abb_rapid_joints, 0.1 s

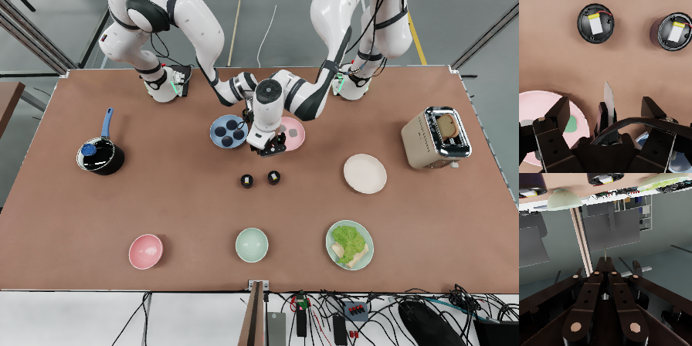R joints 61 38 10 -116 -122 100 -16, 432 40 159, 98 21 -2, -21 97 16, 3. L joints -73 29 28 -100 -16 124 -52, 446 45 169, 0 0 -100, 23 -97 0, 74. Camera 822 24 940, -33 -1 -94, 0 100 -1
T_ROB_R: MoveAbsJ [60.5,37.9,9.8,-116.0,-122.1,100.4,-16.4], vmax, fine, tool0;
T_ROB_R: g_MoveTo 2.6;
T_ROB_L: MoveAbsJ [-72.8,29.1,28.1,-99.9,-15.8,124.4,-51.6], vmax, fine, tool0;
T_ROB_L: g_MoveTo 74.4;

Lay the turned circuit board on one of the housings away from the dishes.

T_ROB_R: MoveAbsJ [57.0,38.5,13.4,-116.5,-125.1,98.3,22.1], vmax, fine, tool0;
T_ROB_R: g_MoveTo 0.2;
T_ROB_L: MoveAbsJ [-72.8,29.3,28.1,-100.3,-15.8,124.9,-51.5], vmax, fine, tool0;
T_ROB_L: g_MoveTo 74.2;
